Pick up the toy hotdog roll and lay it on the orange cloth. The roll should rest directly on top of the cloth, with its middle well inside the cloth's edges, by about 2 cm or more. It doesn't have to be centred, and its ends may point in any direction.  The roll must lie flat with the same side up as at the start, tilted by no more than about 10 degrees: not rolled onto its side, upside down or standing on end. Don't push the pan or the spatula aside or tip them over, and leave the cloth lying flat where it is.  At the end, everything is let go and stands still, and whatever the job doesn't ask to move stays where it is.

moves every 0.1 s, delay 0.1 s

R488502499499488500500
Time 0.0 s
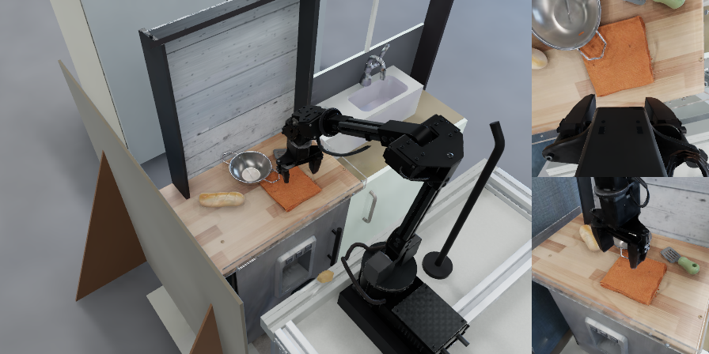C550 R512688408502600508407505463056

R477503498498478500500
R462506496497469499500
R450507497497463499500
R446509496497462499500
R446510494496462498500
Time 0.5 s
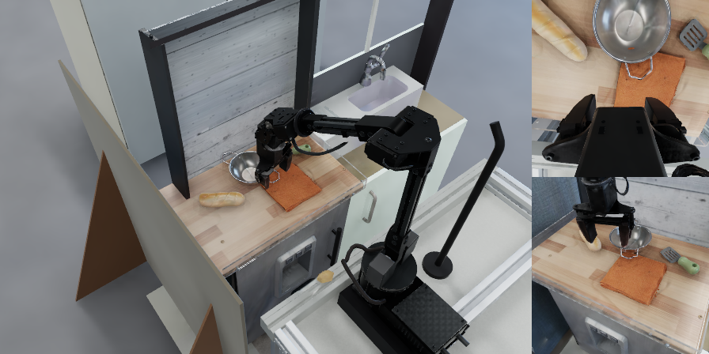C550 R494690408499600508444506417056

R448509494496462498500
R450509495496463498500
R462507497496468498500
R473507497496473499500
R488504499497487500500
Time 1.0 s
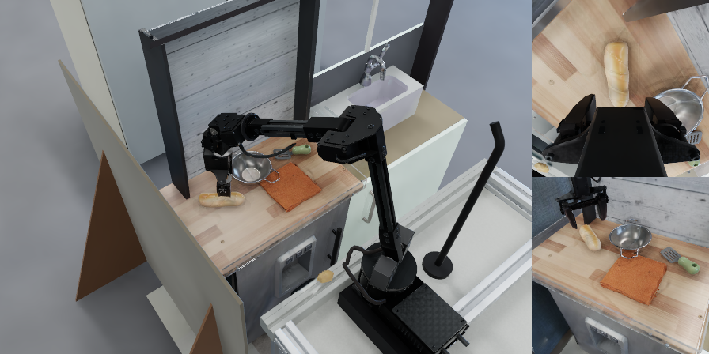C550 R473693406500600504502504400056

R496502500
hold
hold
R500511501
R500523501
R501529501
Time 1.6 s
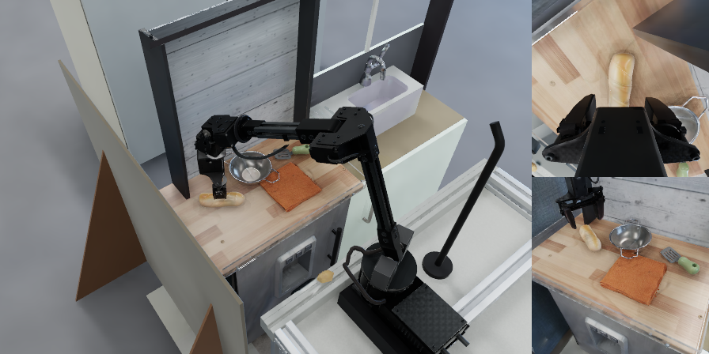C550 R471696406499600503509503400056

R502530500
R502524500
R502517500
R502509500499501499493
R502505500499501499493
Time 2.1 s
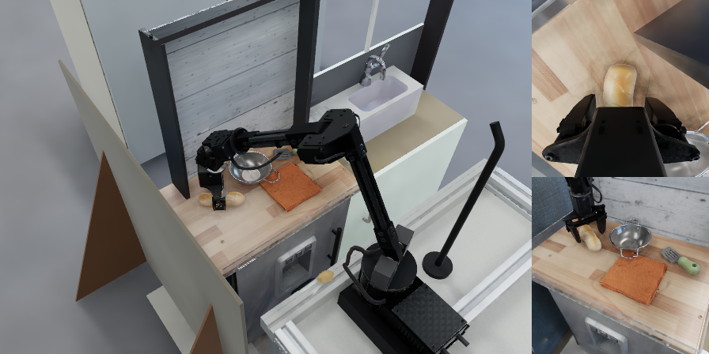C550 R470705406499600503509503400055

R502502500499501500486
R502502500499501500486
R502502500499501500486
R501501500500500500486
R500501500500500500486
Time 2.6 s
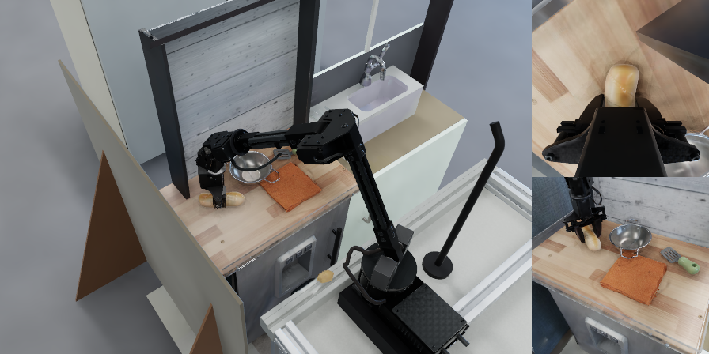C550 R470706406499600502509502400032

R501501501500500500486
R501500501500500500493
R500500500500500500493
R500486500500500500493
R500472500
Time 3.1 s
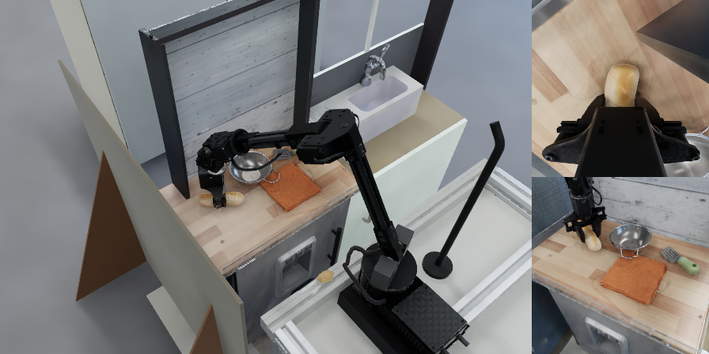C550 R471706406500600502509502400032

R499463500
R498458501
R497471502
R498486503
R499494502
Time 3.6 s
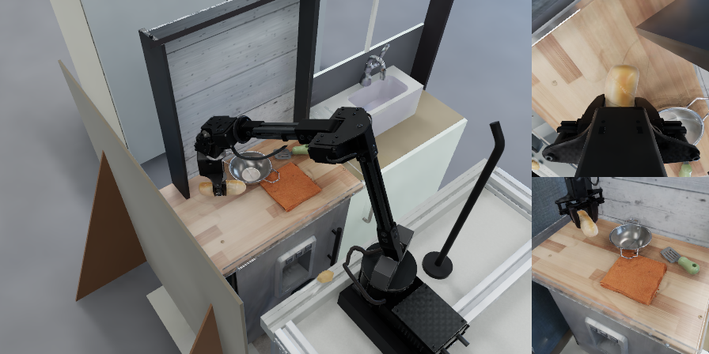C550 R471695405501600500509500400032

R499495501
R499495501
R499495501
R499496501
R499497501
R500498501
hold
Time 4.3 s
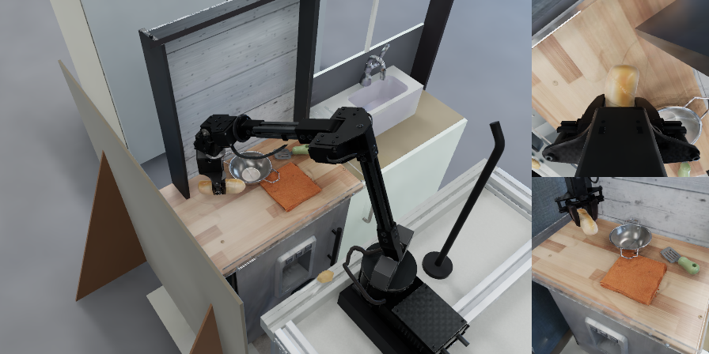C550 R471694405500600501509501400032

hold
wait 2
R512499504500496500490
R524500509500492500490
R538498511500487500490
R549500513500484500490
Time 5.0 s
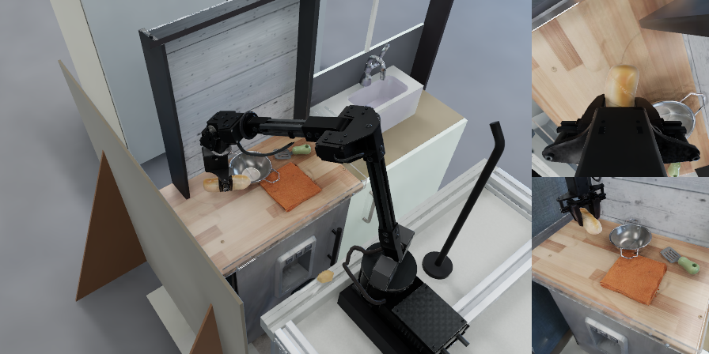C550 R478693407500600501525501403032

R552499512500484500490
R552498511500484501490
R551501511500487501490
R550502511500492500490
R540512508
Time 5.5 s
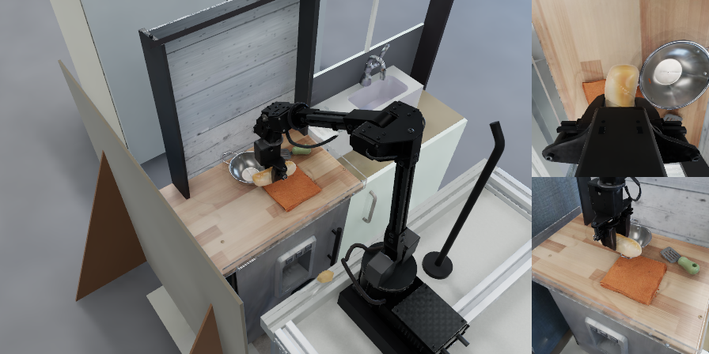C550 R504693413501600501552500415032

R531520506
R518525502
R509525500
R503522498
R503518497
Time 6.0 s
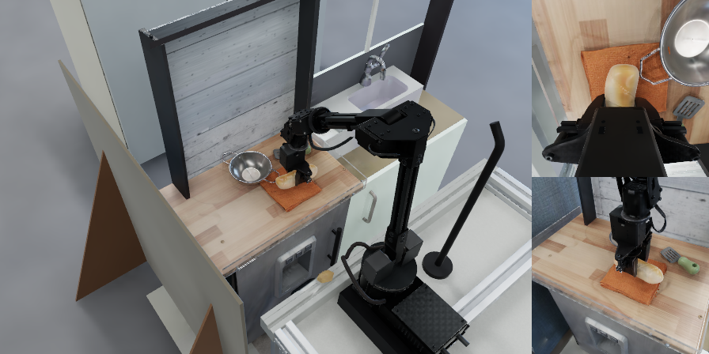C550 R511700415499600503552503414032

R502510498
R502506498
R501504499
R501504499
R502504498
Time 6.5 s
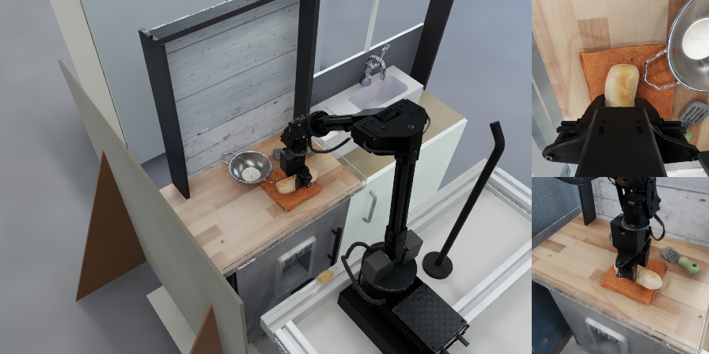C550 R511703415500600502551502414032

R501503499
hold
hold
hold
hold
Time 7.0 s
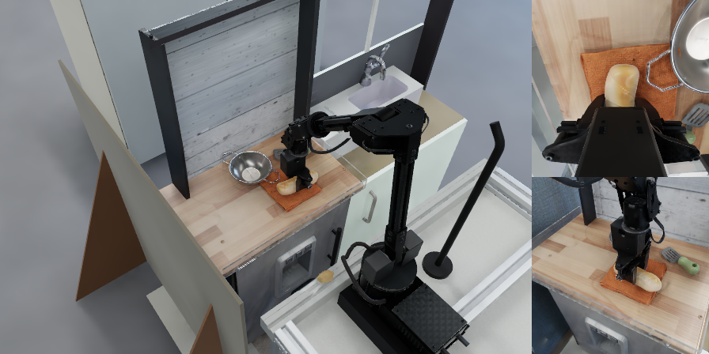C550 R512703415500600501551501414032

R500500500500500500525
R500500500500500500525
R500500500500500500518
hold
hold
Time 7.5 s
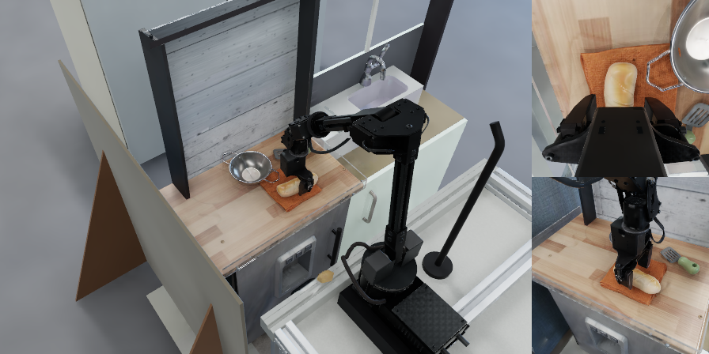C550 R512703415500600501551501414056

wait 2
R500492500
R500484500
R500471500
R500461501
R498463504
R499470504
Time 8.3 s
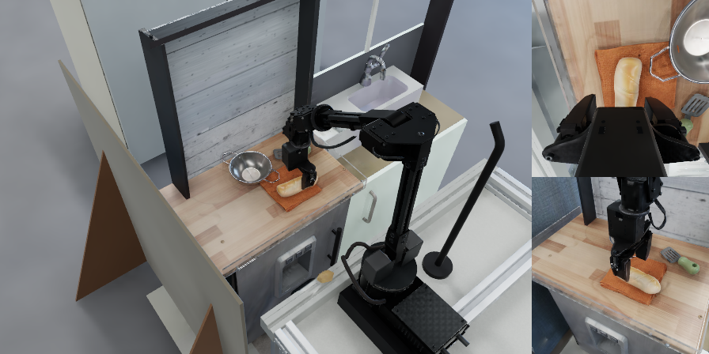C550 R512695413501600498551498414056

R500483502
R500491502
R500496501
R500496501
R500496501
R500496501
R500497501
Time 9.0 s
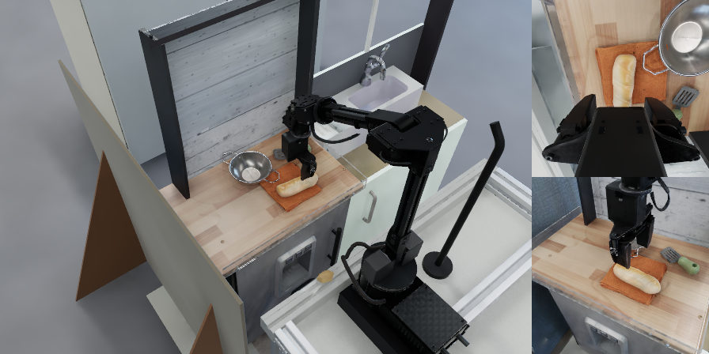C550 R512689413500600499551499414056

hold
hold
hold
hold
hold
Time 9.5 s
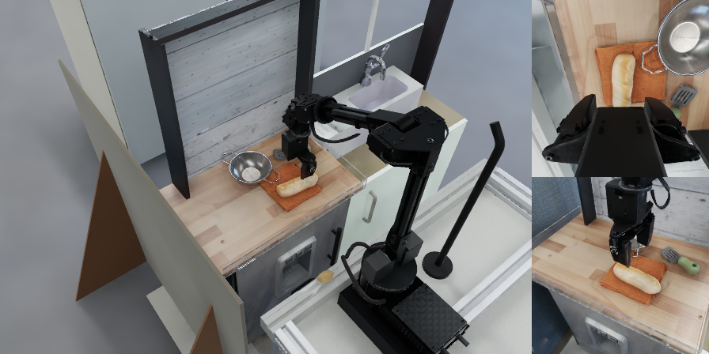C550 R512689413500600500551500414056

hold
hold
hold
hold
hold
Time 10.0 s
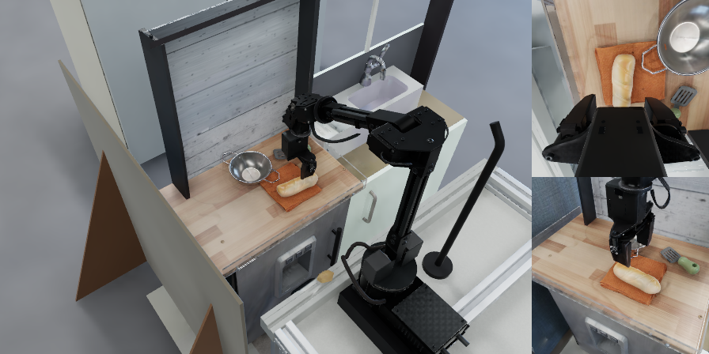C550 R512689413500600500551500414056

hold
hold
hold
hold
hold
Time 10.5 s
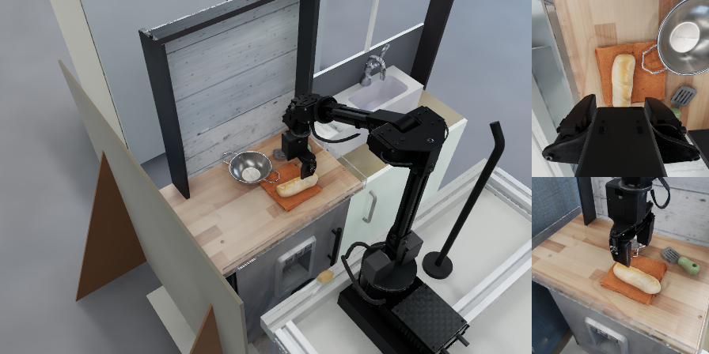C550 R512689413500600500551500414056

done
